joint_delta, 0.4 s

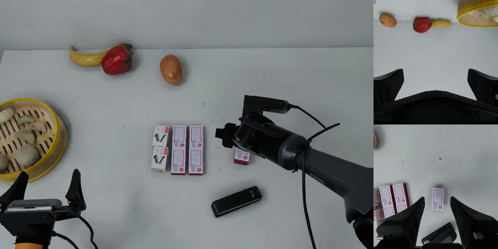R joints 40 103 -62 -26 44 67, 319 -106 81, 35 -5 -94, -16 -99 0, 57. L joints 2 -3 0 -3 17 -1, 183 300 196, 98 4 -20, -5 100 -3, 100. Camera 3 2 830, 43 4 -90, 3 -100 -3

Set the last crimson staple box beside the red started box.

R499496508506499496501
